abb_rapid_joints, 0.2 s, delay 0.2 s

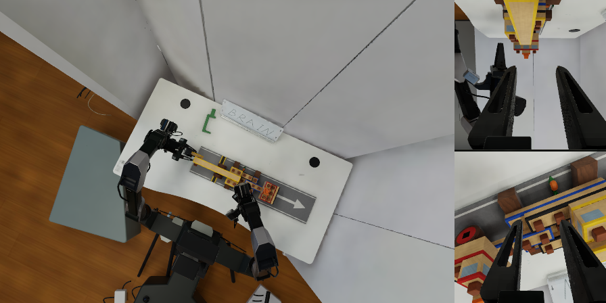R joints 40 111 -78 43 -1 -121, 273 -109 131, 8 13 -99, 34 93 15, 40. L joints 0 118 -92 55 -54 -93, 366 195 198, 2 -81 -59, 100 2 1, 42. Camera 330 -4 1430, 10 4 -99, 41 -91 0
T_ROB_R: MoveAbsJ [39.8,110.7,-77.7,42.9,-0.9,-120.7], vmax, fine, tool0;
T_ROB_R: g_MoveTo 39.9;
T_ROB_L: MoveAbsJ [0.2,118.2,-91.8,54.6,-53.6,-92.9], vmax, fine, tool0;
T_ROB_L: g_MoveTo 41.5;

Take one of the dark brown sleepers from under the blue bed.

T_ROB_R: MoveAbsJ [40.0,107.7,-66.4,32.8,-8.6,-134.0], vmax, fine, tool0;
T_ROB_R: g_MoveTo 39.4;
T_ROB_L: MoveAbsJ [-3.4,117.3,-75.4,33.3,-59.8,-99.7], vmax, fine, tool0;
T_ROB_L: g_MoveTo 41.8;
